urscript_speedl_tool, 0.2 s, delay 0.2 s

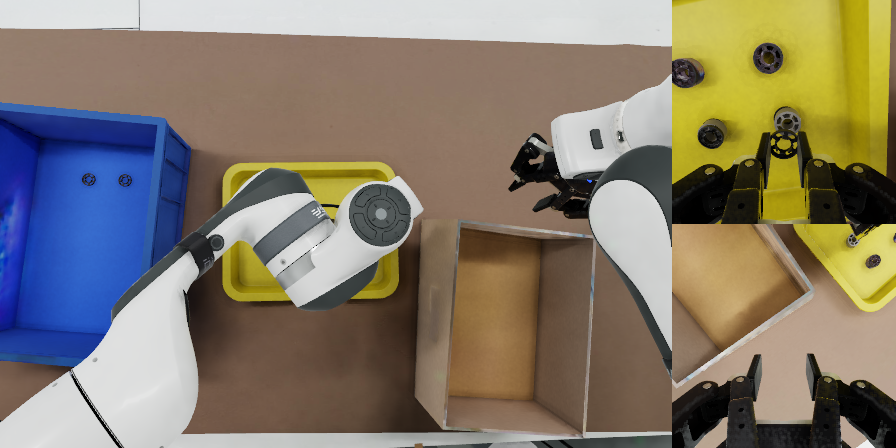R 306 612 93, -13 98 -14, -75 0 66, 43. L 63 797 41, -1 100 -2, 99 1 -16, 24. Camera 862, 4 100 8, 100 -4 0

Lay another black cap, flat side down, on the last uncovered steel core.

speedl(in_tool([0.000, 0.000, 0.000, 0.00, 0.00, 0.00]), a=5) # right
rq_move(130) # right
speedl(in_tool([-0.002, 0.001, 0.028, 0.00, 0.00, 0.00]), a=5) # left
rq_move(255) # left
